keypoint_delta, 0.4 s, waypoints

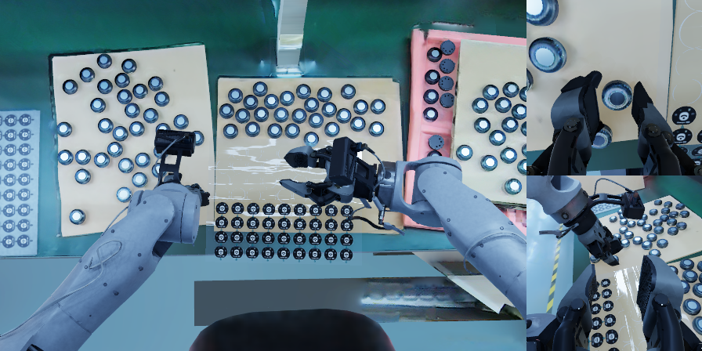R 40 1115 234, -98 9 16, 17 17 97, 40. L -142 1272 228, 2 94 34, 100 0 -8, 26. Camera 1292, 0 98 20, 100 0 0

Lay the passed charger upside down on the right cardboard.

R502499500499499496501501504 L494490501500498499526502496
